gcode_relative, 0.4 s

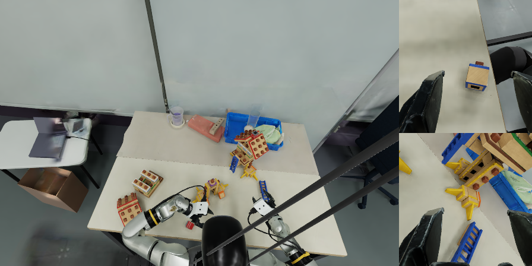R 285 -212 154, 92 22 -32, 38 -66 64, 55. L 178 12 128, -17 -82 -55, -98 19 3, 54. Camera -103 78 1016, 66 -1 -75, 2 -100 3

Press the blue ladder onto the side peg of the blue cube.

T1 G91 G1 X10.6 Y-12.6 Z-13.6 A4.7 B7.6 C-6.2 S55.0
T2 G91 G1 X1.1 Y0.9 Z-44.5 A-2.3 B-0.2 C-8.1 S55.0
